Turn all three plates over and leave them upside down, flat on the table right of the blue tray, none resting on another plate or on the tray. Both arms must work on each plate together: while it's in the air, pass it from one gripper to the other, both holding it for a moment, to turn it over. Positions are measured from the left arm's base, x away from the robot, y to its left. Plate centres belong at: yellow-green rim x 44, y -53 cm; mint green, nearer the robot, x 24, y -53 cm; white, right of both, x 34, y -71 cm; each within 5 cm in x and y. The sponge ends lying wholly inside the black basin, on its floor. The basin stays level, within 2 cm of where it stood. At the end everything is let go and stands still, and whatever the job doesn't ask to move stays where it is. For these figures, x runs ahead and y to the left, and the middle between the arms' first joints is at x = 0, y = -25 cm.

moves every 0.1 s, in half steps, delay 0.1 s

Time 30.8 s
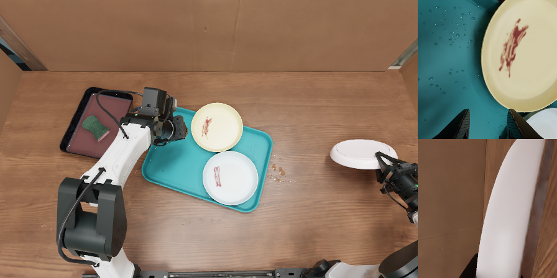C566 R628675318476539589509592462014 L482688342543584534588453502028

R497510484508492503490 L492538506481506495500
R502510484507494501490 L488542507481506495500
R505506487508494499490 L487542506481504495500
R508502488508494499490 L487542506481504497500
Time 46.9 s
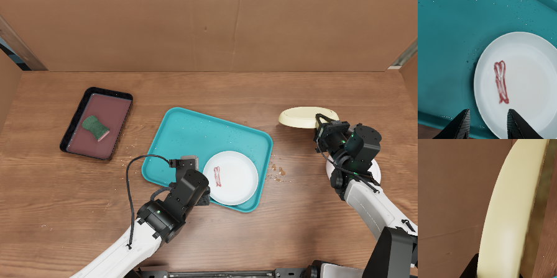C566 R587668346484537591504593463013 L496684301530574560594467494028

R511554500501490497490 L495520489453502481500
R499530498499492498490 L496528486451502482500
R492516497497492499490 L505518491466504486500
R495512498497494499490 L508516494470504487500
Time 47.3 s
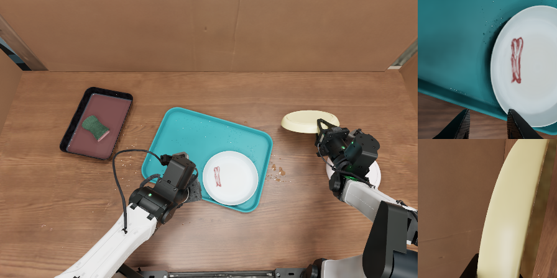C566 R591676347483535592506594466013 L491688299533585540592461506028

R495512498497494499490 L504514494471504489500
R497512497497494499490 L498518496472504490500
R497512497 L504512498479504492500
R499512498 L506510499482506493500
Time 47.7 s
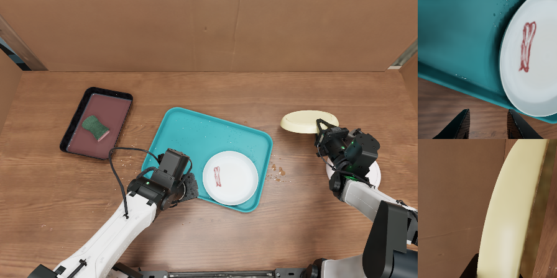C566 R591677346481535592507594466013 L490691297538589525590458514028

R499508498 L504512500482504493500
R500504500 L503516501480504493500
L502516499480504493500
L504512500482504495500
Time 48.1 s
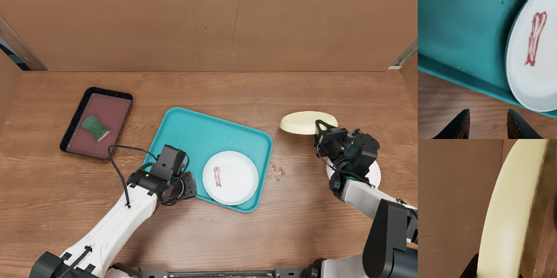C566 R590678346480535592508594466013 L489693296540590517589458518028

L506506504489504496500
L507502506494504496500
L505502507
L502502506
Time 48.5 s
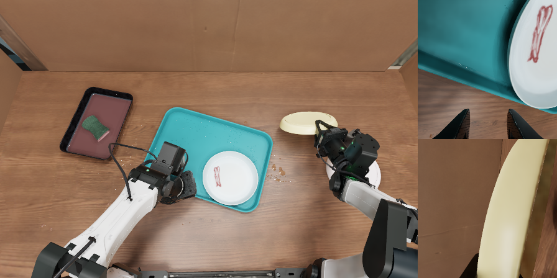C566 R590678346480535591507594465013 L489694296541590512588457519028

L502504506
L502502504
hold
hold
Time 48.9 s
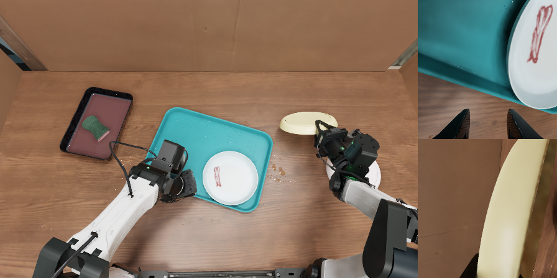C566 R590678346480536591507593465013 L490694296542590510588457519028

hold
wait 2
R500508500 L512512512
R500516500 L524524525
R502520499 L535540535
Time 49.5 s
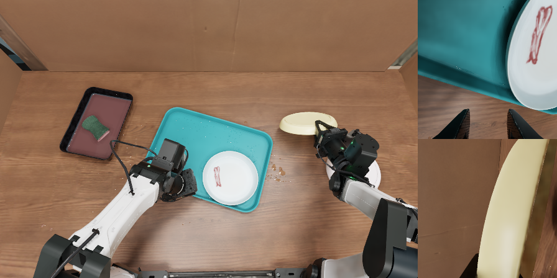C566 R590679346480536591507593465013 L490695298542590509588457519028

R499520498 L541546535
R499516494500502500514 L542546526
R499512494500502500510 L538546518
R502514488500502500514 L531540511
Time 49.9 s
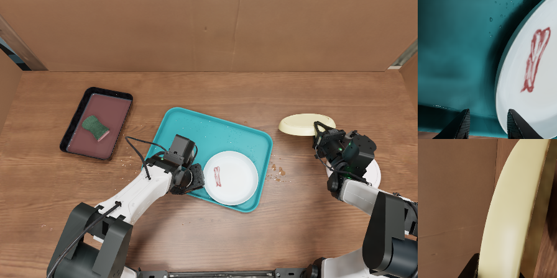C566 R590681347480536591507593465019 L496703303543590509588456518028

R503522481499502498505 L525536507
R504536474496502500509 L517526504
R505544472493500499507 L512520503
R505550472490500498510 L507514501501496502488
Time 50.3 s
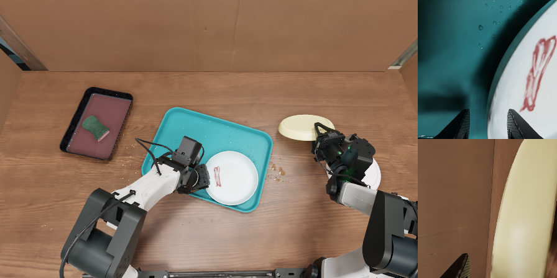C566 R591684344481536591507593465033 L499708305544590508588456519028

R502552473489498496507 L503510501503496501488
R500554476488498497509 L501506497501496502478
R499556478485498496506 L498508494500496504484
R499556483485498496508 L497508493
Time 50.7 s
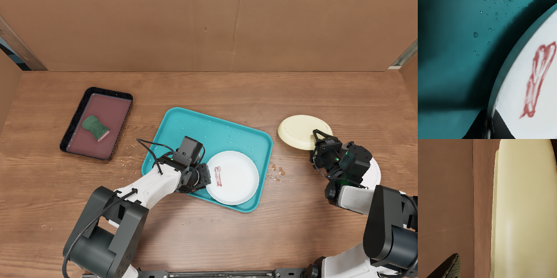C566 R592692341482542589508591459045 L500709306544589510587455518003

R500556485482498495506 L497508493
R499552487482500495508 L499482498503496501500
R502538495484500494505 L503456503506496499498
R506520493483500492506 L503438503512498502498
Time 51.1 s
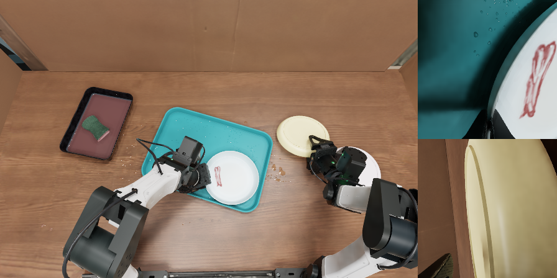C566 R591701338480551584509586449055 L500709305544589509587455519003

R508506492483500490500 L506422508520498502498
R512488488484500487500 L509420516538498503498
R517478479483502486500 L509426516548498505498
R523476466484502483500 L505440511551498508498
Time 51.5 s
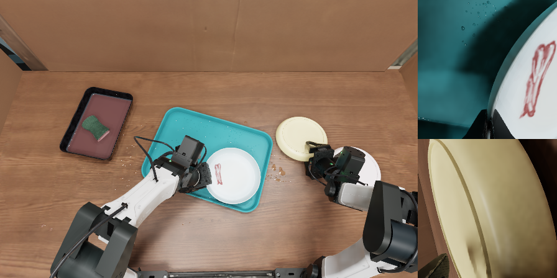C566 R590706334479563575509578438060 L500702305543589514588455516003

R528472460487502484500 L496458500547496513498
R523446468497502484500 L493466503548494514498
R515420478505500487500 L494462507550492515498
R498406486503500492500 L494464511548492514498
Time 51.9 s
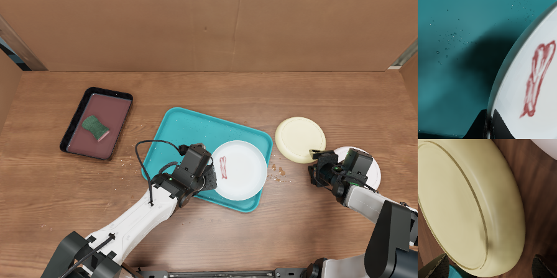C566 R592703325481573565512568427060 L504692308542582540589455500003

R489402490497500497500 L494466511543492514498
R486400504499502498500 L490472511538492512498
R478394516502502499500 L494472511538494512498
R465400515496502502500 L495470513538494512498
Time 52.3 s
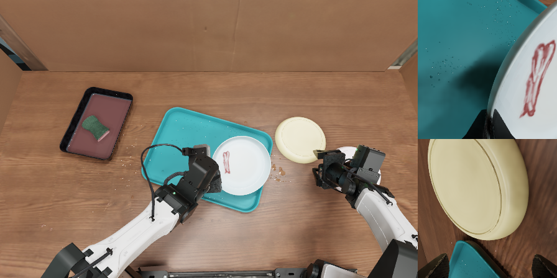C566 R589691321479577560511563423060 L506688310538573557591459492003

R461400515493504505500 L497470512538496512498
R477422517 L492476506528496510498
R475424517501506502495 L492478506529496511498
R464424511493504503495 L497474508533496510498
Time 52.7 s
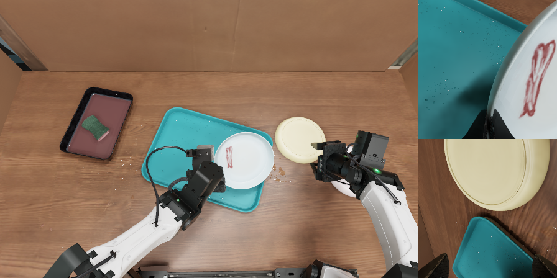C566 R583680321476581554509557419059 L508685313536563568592463486003

R452410514492504506500 L502472510537496510498
R469428520 L493486503526496510498
R468436516497506503500 L491496504523496514498
R458440509489506505500 L494498507526496515498
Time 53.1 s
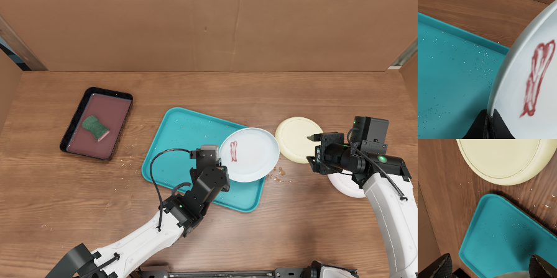C566 R577669322472583549508552415056 L510679315536551578592466480003

R448426516488506507500 L501494508530496515498
R466444517495506504500 L494504502520496515498
R465446515493508505495 L492506501521494517498
R456444510487506506495 L498500505526494515498
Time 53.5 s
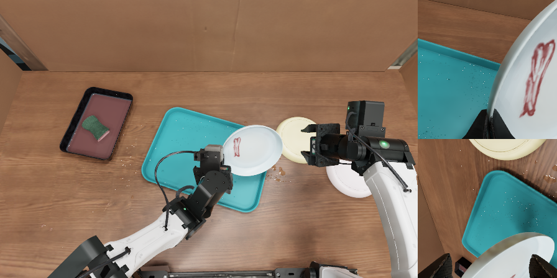C566 R570661323469585543506547412056 L512677318535541584592471476003

R444430516488504507500 L503498507530496515498
R461446517495506504500 L494508501520496515498
R466454512495506504500 L491508499519496518498
R467460505491506504500 L496500502522496515498
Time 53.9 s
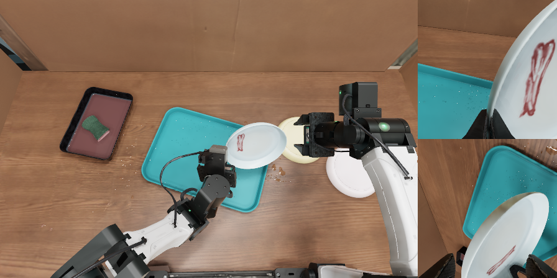C566 R562653324466586537504541409051 L515675320534528590593476472003

R465458509493504503500 L501500502523496514498
R469460509494504502500 L499508498518496516498
R477470508 L494512496511496515498
R481476506498504501500 L494506496512496512498
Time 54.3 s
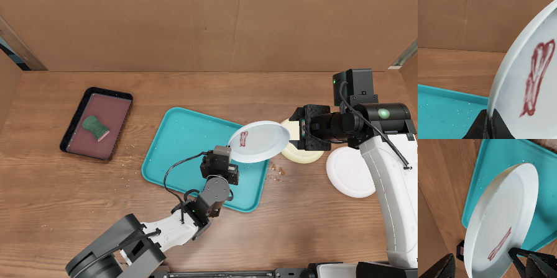C566 R557647324464588531502534406051 L516672323533517593594483470003

R482478503496504502500 L496500495515496509498
R482478503 L498502494513496510498
R482478503498502501500 L498506494512496512498
R484480503 L498504496511496510498
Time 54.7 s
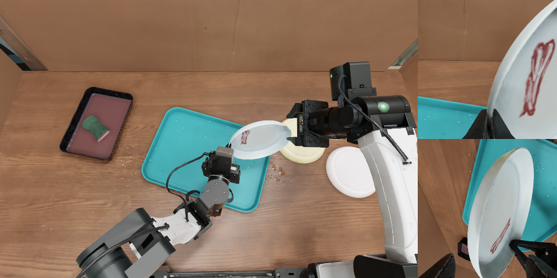C566 R555644325463588529501532405051 L517671324532509594594487469003

R484480503498502501500 L498502496513498510498
R486484502 L498500496509498507498
R488488503 L498502494505498507498
R492492501 L497502493
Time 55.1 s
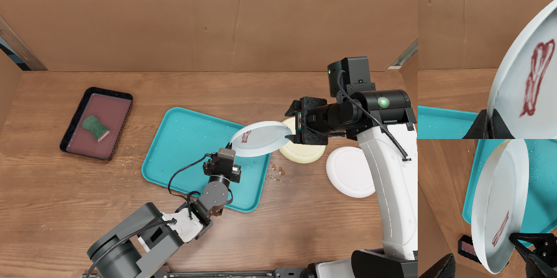C566 R554642325462588528501531405051 L518671324532505595595492469003

R494492501 L497500493
R494492501 L497500493
R494492501 L497500493
R496496502 L495502493
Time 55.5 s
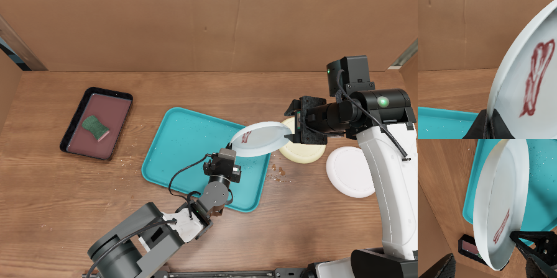C566 R553641325462588528501531405051 L518670324532504595595493469003

L496504495
L496506495
L498504496
hold
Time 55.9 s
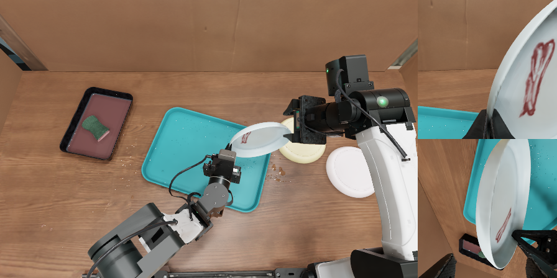C566 R552641325462588529500531405051 L517671324531504595595494470003

hold
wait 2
R490518511501498502500
R481540521
R476558526501496502500
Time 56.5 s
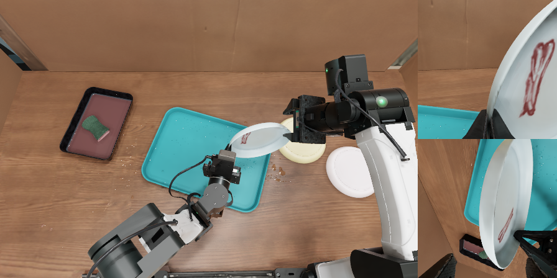C566 R552641326462587530501533406051 L517671323531504595595494470003

R480570515494498501500
R484564509493500499500
R488552507494500501500
R493540503
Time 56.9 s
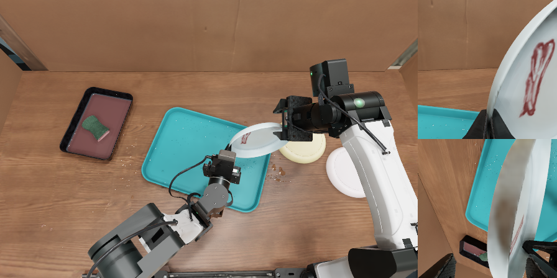C566 R548649330461587531502534406051 L517671323531504595595494470003

R494538502
R494536501
R494536501
R494538501
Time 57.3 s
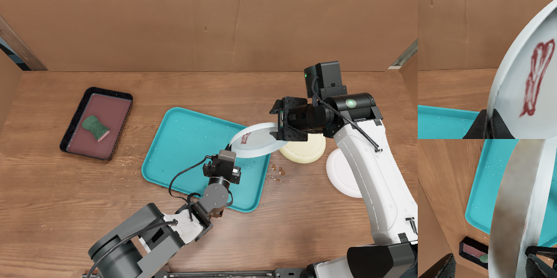C566 R547651332461587531502534406051 L517671323531504595595494470003

R494538501
R496538500
R497532499
R500526496
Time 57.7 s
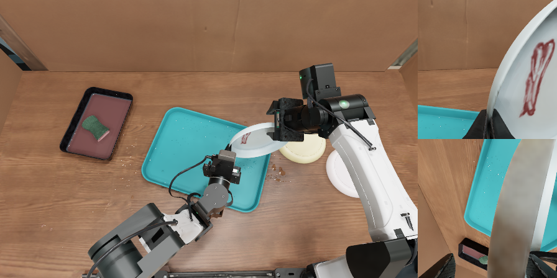C566 R545654332461587530502534406051 L517671323531504595595494470003

R500522496
R502522495
R502522495
R502522495
R500514496
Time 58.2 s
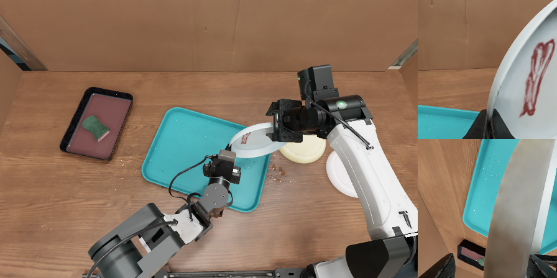C566 R545655332461587530502533406051 L517671323531504595595494470003

R501506497499500498460
R500502500500500500460
R500502500500500500471
R500500500500500500486
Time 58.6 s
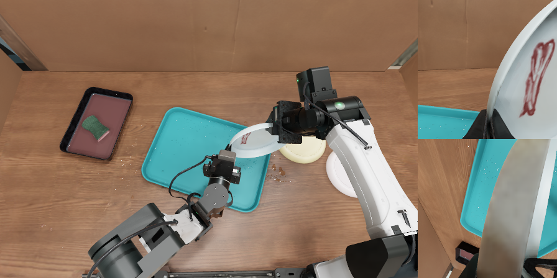C566 R545657332461588529502532405014 L517671323531504595595494470003

R500498500500500500487
R500498500500500500487
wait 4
L501498502500500500526
L501498502500500500526
L501496502502500499516
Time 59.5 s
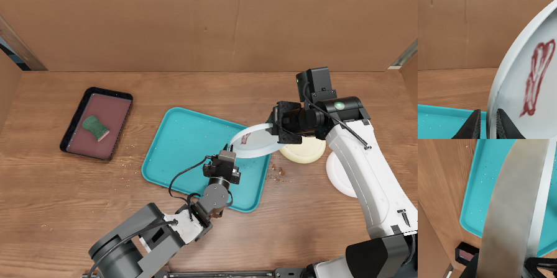C566 R546657332462588528502531405014 L517671323531505595595494470020

hold
hold
hold
L497498493
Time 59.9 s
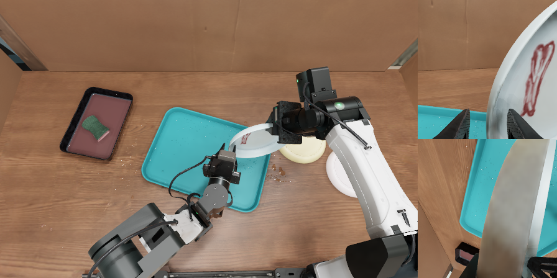C566 R546657332462588528502531405014 L517671323531504595595494470028

L496498485
L489500465
L482502447
R514498487511496500490 L462494438496498500500
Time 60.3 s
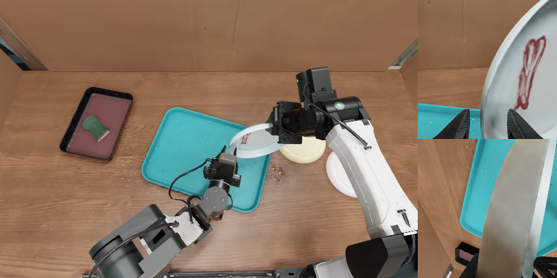C566 R546657332462588528502531405014 L518672320532505595595494468028

R530500474520494500490 L448480440493498499500
R547502453530490500490 L426478454490498498500
R561494443537488499490 L413480466489500494500
R552490449535486500490 L424486476491502493500
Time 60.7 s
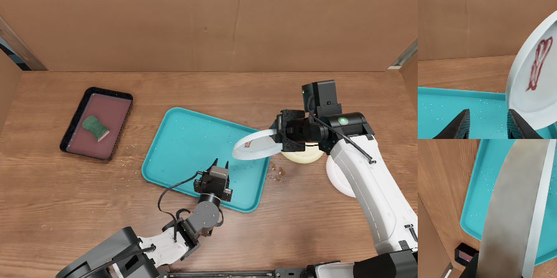C566 R548660329462586534503538408014 L512671312533510594594496467028

R546500450533484501490 L424488485491504493500
R543510449534480503490 L425494487487508495500
R541512448531482502490 L429494487487508495500
R540512446536480502490 L437490486491512493500
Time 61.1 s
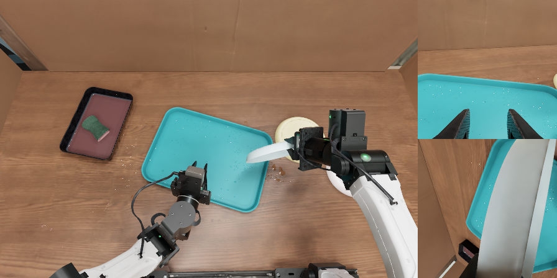C566 R558661322461578548507554416014 L497670309531517593595494469028

R543514442542476501490 L441496484489514494500
R532514449533478501490 L456500484491512495500
R528516449535476500490 L471498484493514494500
R531518450542474501490 L472506481492512497500
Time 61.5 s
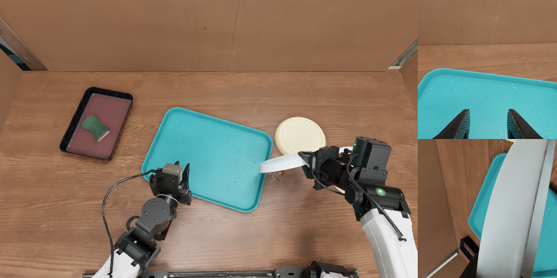C566 R568665314458568560511569429014 L484667308533522592594490468028

R525516452536478502490 L476506484493510499500
R521518452538474501490 L490504487497508499500
R522518451544472501490 L501508491498508501500
R518516455539474500490 L499512494
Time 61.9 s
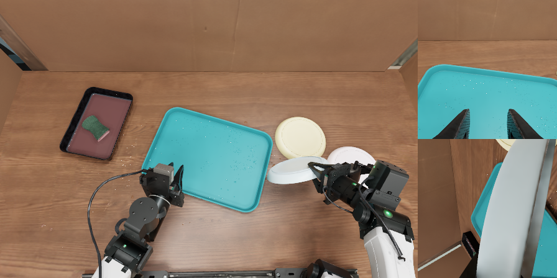C566 R576670307455558568513580441014 L481667307536524590593487466028

R509512459541472500490 L495512493
R507508466543474499490 L495512493
R507514466539476500490 L495512493
R503510471537478499490 L496510495
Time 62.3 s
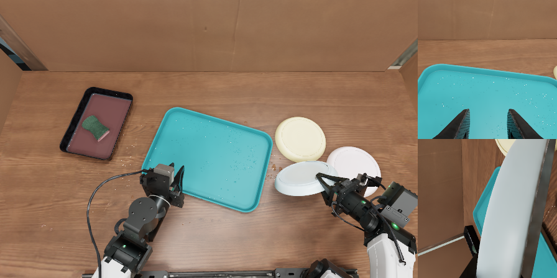C566 R582674301451548573516587454014 L481667306538524589592487464028

R495498478532482499490 L497506497
R492498482526484500490 L497504499
R492500482520488502490
R497504482517492504490
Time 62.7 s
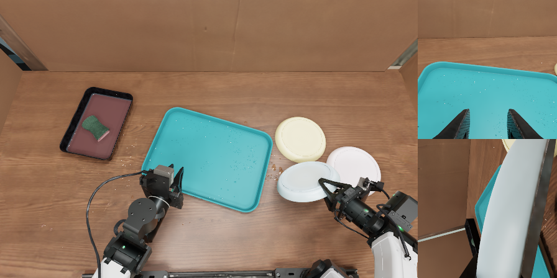C566 R583676299447542574520591463014 L481668306538525589592488464028

R500500485518492501490
R498502486517494504490
R502500488518494501490
R500494489518494501490
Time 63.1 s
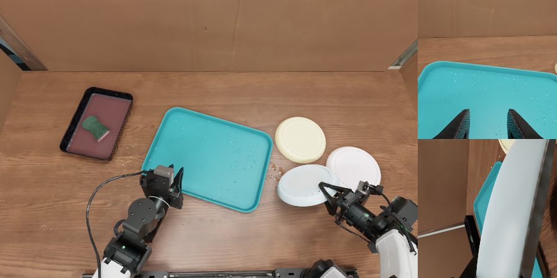C566 R584679297445540573520592465014 L481668306538525589592488464028

R497490493518496501490
R497484499519496498490
R498482501516498502490
R497482499514498503490
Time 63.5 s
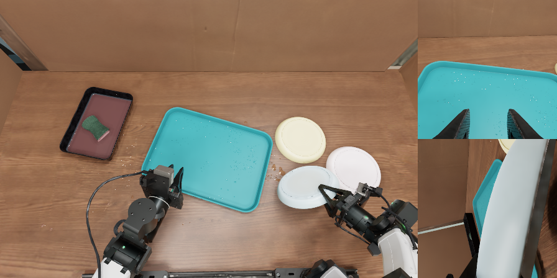C566 R584680296444539573521592467014 L481668306538525589592488464028

R497484499512500503490
R497486499510500502490
R497492499506500504490
R497496497
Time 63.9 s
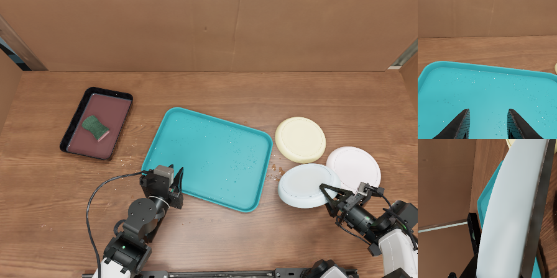C566 R585678296444535575520594471014 L481668306538525589592488464028

R497500497
hold
hold
hold
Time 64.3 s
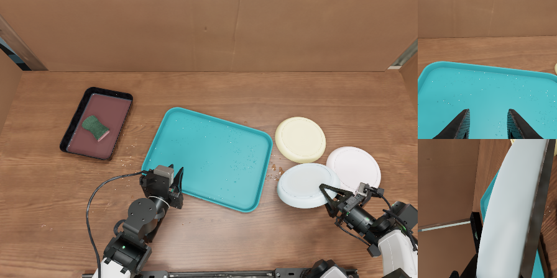C566 R584678296443533575519594473014 L481668306538525589592488464028

R500510500
R500518500
R500522500
R499524498
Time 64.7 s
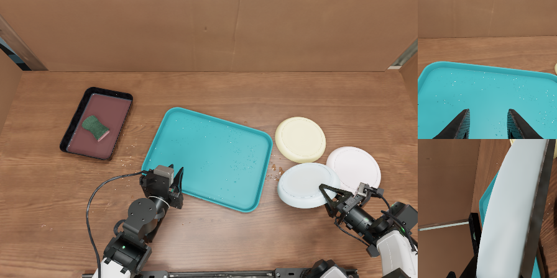C566 R584679296444533576521594474014 L481668306538525589592488464028

R499518498495500504514
R501514497495500504510
R506516493496500502514
R509522490496500500505
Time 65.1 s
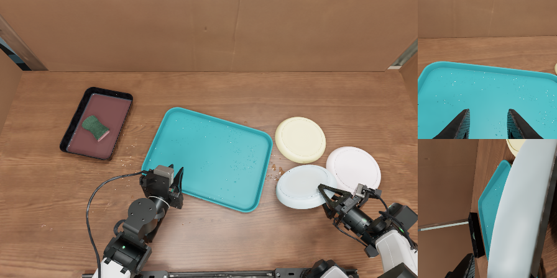C566 R584681296443533576520594474025 L481668306538525589592488464028

R512530486497500497509
R515536485497498493507
R517544484493498490510
R518550486494496485507
